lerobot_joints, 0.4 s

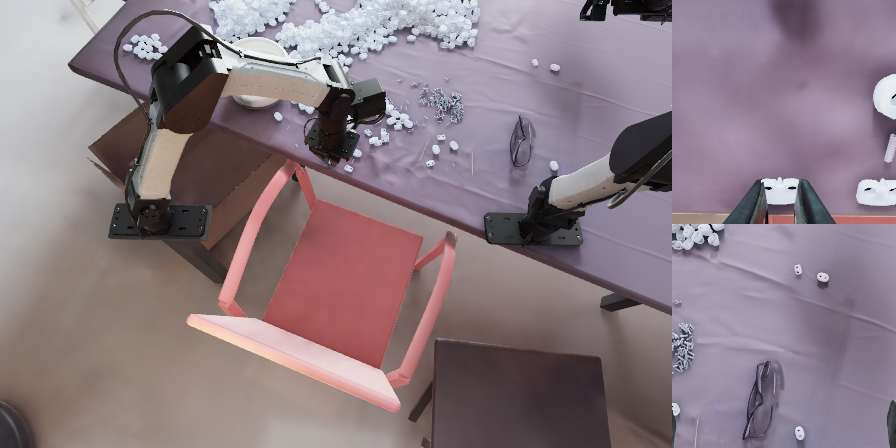R joints -12 76 99 -84 -6 -11, 272 -443 318, 50 -1 -87, 0 -100 1, 98. L joints -67 124 91 -58 0 -44, 157 33 13, -1 2 -100, -39 -92 -2, 15. Camera -316 11 812, 37 1 -93, 3 -100 0
{"right_j1.pos": -12.4, "right_j2.pos": 76.0, "right_j3.pos": 99.3, "right_j4.pos": -84.0, "right_j5.pos": -5.7, "right_j6.pos": -11.0, "right_grip.pos": 100, "left_j1.pos": -66.8, "left_j2.pos": 124.0, "left_j3.pos": 90.6, "left_j4.pos": -58.1, "left_j5.pos": 0.1, "left_j6.pos": -43.8, "left_grip.pos": 15}

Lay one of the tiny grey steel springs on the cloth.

{"right_j1.pos": -12.4, "right_j2.pos": 76.0, "right_j3.pos": 99.3, "right_j4.pos": -84.0, "right_j5.pos": -5.7, "right_j6.pos": -11.0, "right_grip.pos": 100, "left_j1.pos": -66.7, "left_j2.pos": 121.3, "left_j3.pos": 90.6, "left_j4.pos": -58.3, "left_j5.pos": 0.1, "left_j6.pos": -43.8, "left_grip.pos": 34}
